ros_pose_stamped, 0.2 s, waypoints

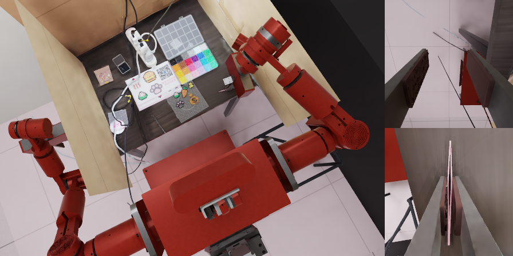R 341 -283 15, 2 20 -98, 99 -13 -1, 4. L 398 414 100, 0 -1 -100, 0 -100 1, 40. Camera 72 25 1142, 16 -7 -99, -43 -90 0
right_pose: {position: {x: 0.3414, y: -0.2827, z: 0.0155}, orientation: {x: -0.749, y: -0.655, z: -0.074, w: 0.069}}
right_gripper: {position: 0.0044}
left_pose: {position: {x: 0.3977, y: 0.4136, z: 0.1004}, orientation: {x: 1.000, y: 0.000, z: -0.001, w: 0.004}}
left_gripper: {position: 0.0396}

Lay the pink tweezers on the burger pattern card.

right_pose: {position: {x: 0.3413, y: -0.2830, z: 0.0154}, orientation: {x: -0.749, y: -0.655, z: -0.074, w: 0.069}}
right_gripper: {position: 0.0000}
left_pose: {position: {x: 0.3979, y: 0.4134, z: 0.1005}, orientation: {x: 1.000, y: 0.000, z: -0.001, w: 0.004}}
left_gripper: {position: 0.0385}
